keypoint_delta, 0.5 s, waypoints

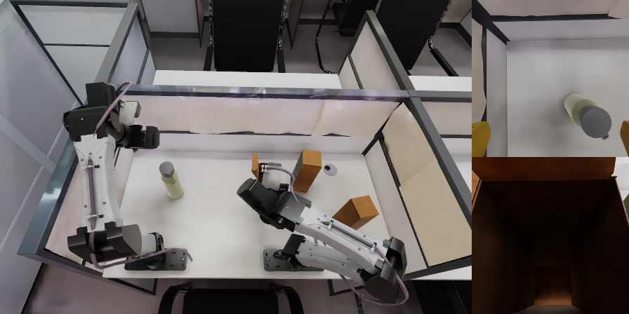R 121 749 374, 8 63 78, 100 -2 -9, 66. L -279 615 450, 3 88 48, 100 -3 -1, 94. Camera 931, 2 84 54, 100 -3 0

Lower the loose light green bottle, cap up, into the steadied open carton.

R398498540546508503531503474 L500500500
